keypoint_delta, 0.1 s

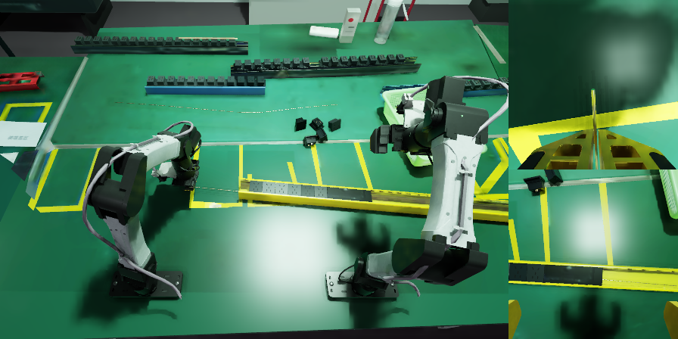R 370 593 463, 3 88 48, 100 -1 -4, 94. L -212 878 507, 0 100 2, 13 -2 99, 2. Camera 907, 1 84 55, 100 -1 0

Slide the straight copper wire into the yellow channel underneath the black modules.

R500500500500500500500500500 L561511495488501489491500497
